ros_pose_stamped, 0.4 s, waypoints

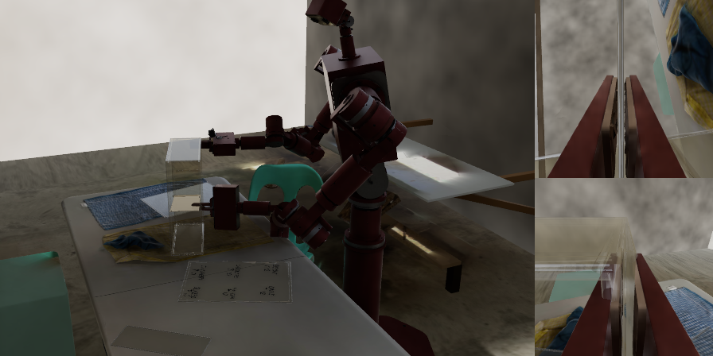R 582 -148 304, 100 10 -1, 10 -100 0, 3. L 558 25 147, 98 -20 -5, -2 16 -99, 2. Base. Head 22 60. Camera 296 1954 951, 1 -94 -34, -100 -2 0
right_pose: {position: {x: 0.5817, y: -0.1476, z: 0.3035}, orientation: {x: -0.709, y: -0.035, z: -0.703, w: 0.035}}
right_gripper: {position: 0.0026}
left_pose: {position: {x: 0.5583, y: 0.0253, z: 0.1470}, orientation: {x: -0.415, y: 0.595, z: -0.498, w: 0.475}}
left_gripper: {position: 0.0025}
base: {forward: 0.0000, left: 0.0000, turn_left: 0.000}
head: {pan: 0.392, tilt: 1.051}

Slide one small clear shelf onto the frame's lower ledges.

right_pose: {position: {x: 0.5818, y: -0.1478, z: 0.3036}, orientation: {x: -0.709, y: -0.035, z: -0.703, w: 0.035}}
right_gripper: {position: 0.0000}
left_pose: {position: {x: 0.5578, y: 0.0259, z: 0.1356}, orientation: {x: -0.428, y: 0.579, z: -0.516, w: 0.464}}
left_gripper: {position: 0.0000}
head: {pan: 0.391, tilt: 1.049}
